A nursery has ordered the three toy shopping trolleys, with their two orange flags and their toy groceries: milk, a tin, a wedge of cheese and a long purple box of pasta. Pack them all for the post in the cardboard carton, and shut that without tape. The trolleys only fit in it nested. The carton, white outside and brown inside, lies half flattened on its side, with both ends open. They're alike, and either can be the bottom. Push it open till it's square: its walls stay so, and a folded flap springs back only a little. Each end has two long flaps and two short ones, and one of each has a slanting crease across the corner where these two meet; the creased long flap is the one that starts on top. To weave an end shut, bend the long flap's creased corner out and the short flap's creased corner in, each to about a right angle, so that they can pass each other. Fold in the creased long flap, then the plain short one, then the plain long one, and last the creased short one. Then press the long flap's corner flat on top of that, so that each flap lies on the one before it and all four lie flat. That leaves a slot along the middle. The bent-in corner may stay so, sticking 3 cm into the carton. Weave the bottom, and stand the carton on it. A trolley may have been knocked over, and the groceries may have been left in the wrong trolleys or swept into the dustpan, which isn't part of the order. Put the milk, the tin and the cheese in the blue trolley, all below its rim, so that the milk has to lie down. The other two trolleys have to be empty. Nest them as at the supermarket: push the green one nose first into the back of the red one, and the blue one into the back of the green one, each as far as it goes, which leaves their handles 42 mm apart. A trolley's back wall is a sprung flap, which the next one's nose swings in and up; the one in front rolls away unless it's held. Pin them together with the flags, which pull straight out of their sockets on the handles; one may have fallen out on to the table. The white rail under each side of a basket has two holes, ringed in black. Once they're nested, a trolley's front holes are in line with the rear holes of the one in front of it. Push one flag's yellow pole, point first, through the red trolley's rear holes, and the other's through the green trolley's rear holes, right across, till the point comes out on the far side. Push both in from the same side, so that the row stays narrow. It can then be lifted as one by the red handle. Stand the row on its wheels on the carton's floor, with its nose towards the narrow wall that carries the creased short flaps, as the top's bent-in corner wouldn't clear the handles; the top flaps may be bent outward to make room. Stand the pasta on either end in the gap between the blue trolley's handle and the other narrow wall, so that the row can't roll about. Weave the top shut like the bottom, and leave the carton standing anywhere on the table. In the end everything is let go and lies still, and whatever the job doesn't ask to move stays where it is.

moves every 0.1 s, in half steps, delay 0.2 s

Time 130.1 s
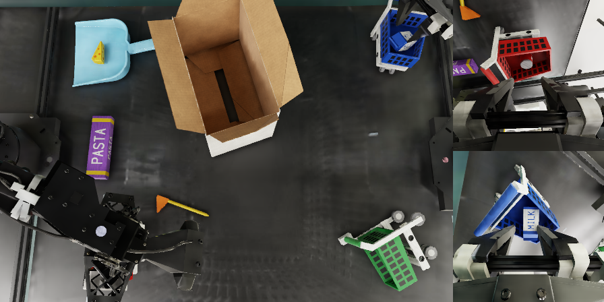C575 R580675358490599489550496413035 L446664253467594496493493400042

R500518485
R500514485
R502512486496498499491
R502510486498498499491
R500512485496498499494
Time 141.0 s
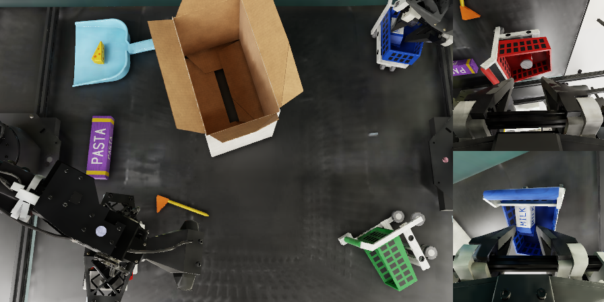C575 R579679360468593521589537474033 L446664253467594496493493400042

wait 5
R505478498
R511458494
R512444496505492498500
R514440508512486498500
R513450516520470493500
R513460522526454489500
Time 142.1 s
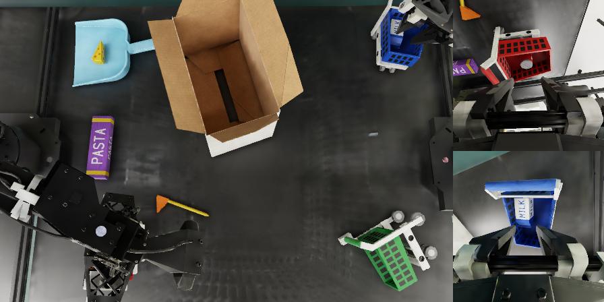C575 R581672357469593519592535481033 L446664253467594496493493400042

R510464528529444486500
R510466528529442486500
R511466530532444485500
R511468530532444485500
R510466530532444485500
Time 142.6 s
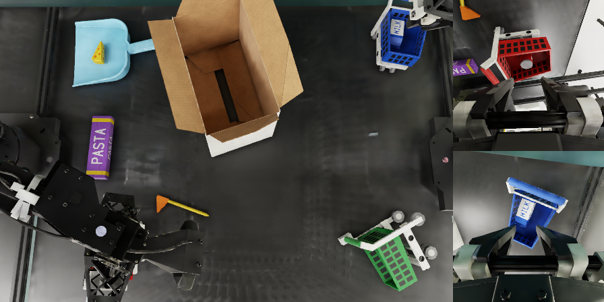C575 R583668359470593522594524525033 L446664253467594496493493400042

R510464530531444482500
R510464530531444482500
R510466530531444482500
R510466528531444482500
R510468530532444480500
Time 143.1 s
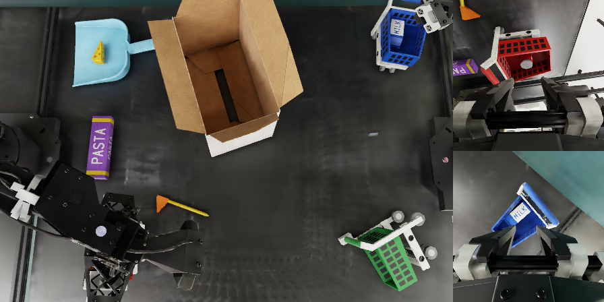C575 R584664363472592527572502569033 L446664253467594496493493400042

R510470530532444480500
R510472530530444480500
R510484528529446482500
R510496528529446482500
R509496521521468491500
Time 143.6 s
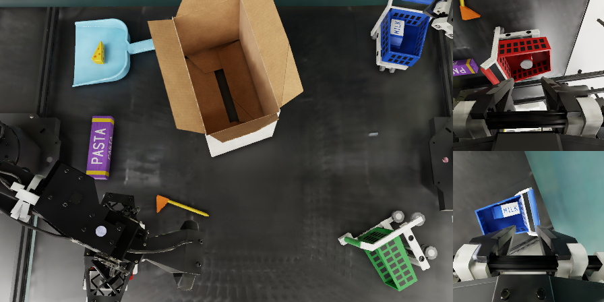C575 R586662366474591532530477592033 L446664253467594496493493400042

R506500511510490497500
R504498506
R505498504
R505498504
R505498504
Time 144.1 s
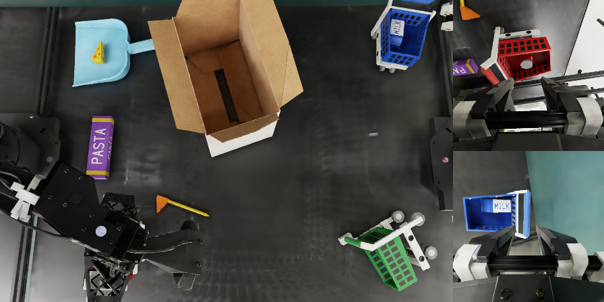C575 R586662369473589536515467593033 L446664253467594496493493400042

R504498501
hold
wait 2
R494518509
R491532516500502500500
R490532513
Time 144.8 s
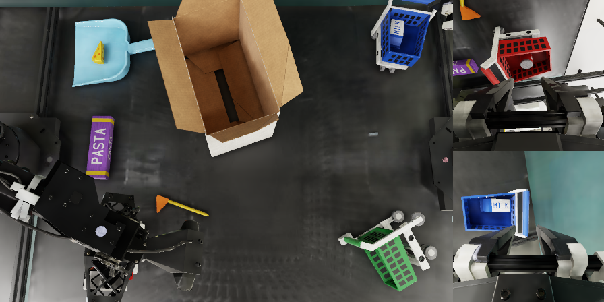C575 R587662369473589537516467593033 L446664253467594496493493400042

R488530508
R486530507
R484528507
R487520501
R489516500
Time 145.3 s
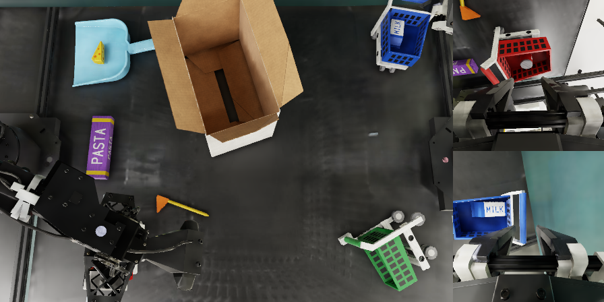C575 R586668373473589537518467593033 L446664253467594496493493400042

R488516502
R488518502
R488520502
R487518501
R487512499
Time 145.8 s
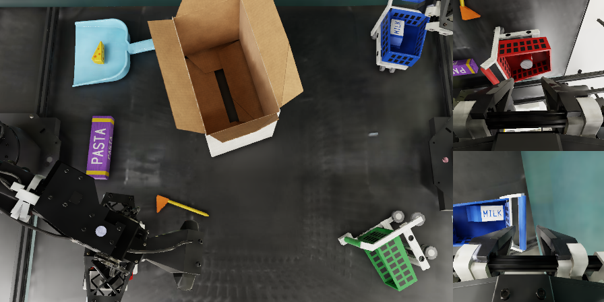C575 R585671374473589537518467593033 L446664253467594496493493400042

R490508498
R491506496498498499483
R491504496498498499483
R493504495498498499474
R493502495498498499482
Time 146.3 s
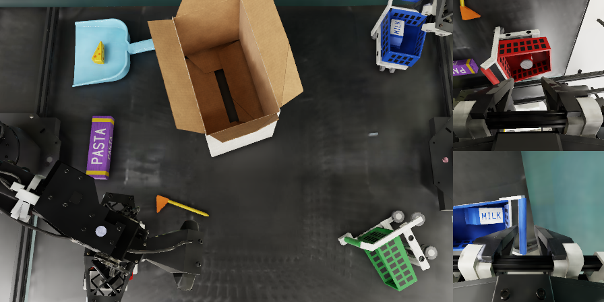C575 R584673374473589537518467593014 L446664253467594496493493400042

R495502496498500499490
R495502496498500499490
R496502499500498500490
R494502498
R494502498
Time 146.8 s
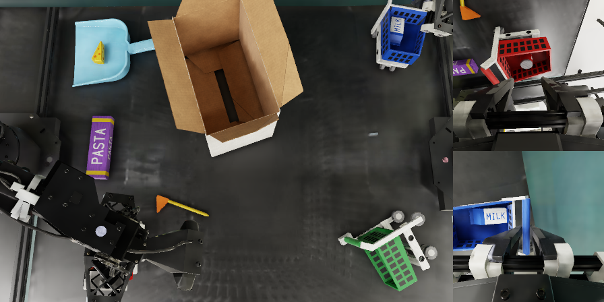C575 R584673374473589537518467593010 L446664253467594496493493400042

R496500499
hold
hold
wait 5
R499474497 L491524496506500500500
R497448497 L483546495515498500500
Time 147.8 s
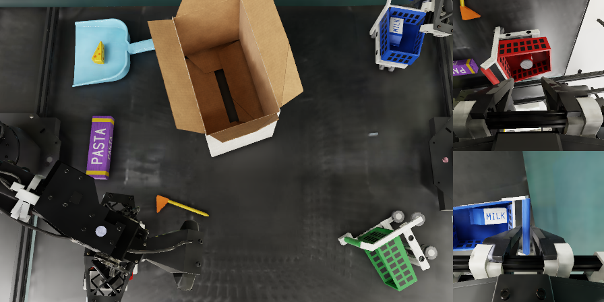C575 R584673374473589537517467593010 L446664253467594496493493400042

R485440483502506501490 L475558497516500502500
R473444470506512502490 L474558496514502503500
R460462454506512500490 L478548500509500506500
R458478444506512500490 L481540503507500505500
R473488461504506500490 L486528503505500504500
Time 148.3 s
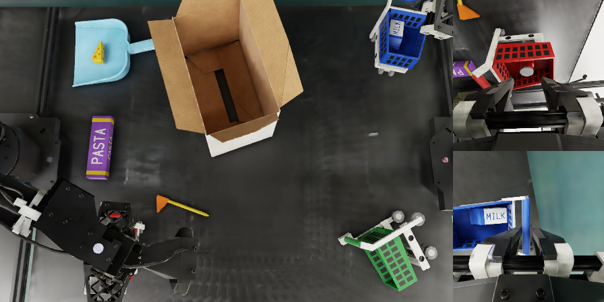C575 R578665366475590536524470592010 L444672252468595502494501400042

R475492460505506498490 L484528502
R476494453504514500490 L482530501
R460492439504512500490 L481532503
R457492435504510500490 L482534501
R474492462505506498490 L484526502
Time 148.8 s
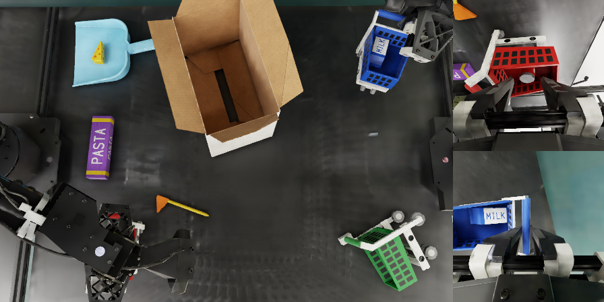C575 R571665355479590538531469590010 L443676252469595503495501400042

R476492462505508498490 L487518501
R472494456504514500490 L488512502
R471492460504508500490 L488512502
R465492458504506500490 L488512502
R464490455506514500490 L491508501
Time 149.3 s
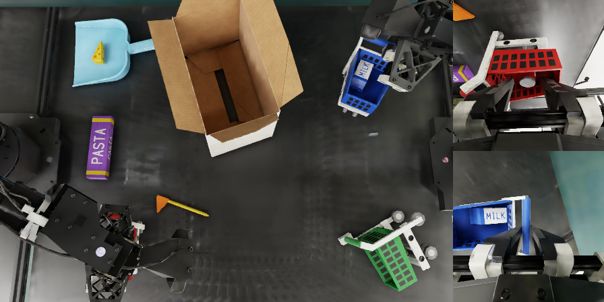C575 R564665342482590540537469587010 L442678252468595503495502400042

R457488452506512502490 L496504500
R451486450506510502490 L497502501499500502487
R449484449506512502490 L499502502499500502487
R447486444506512502490 L499500502500500500492
R460484465506508502490
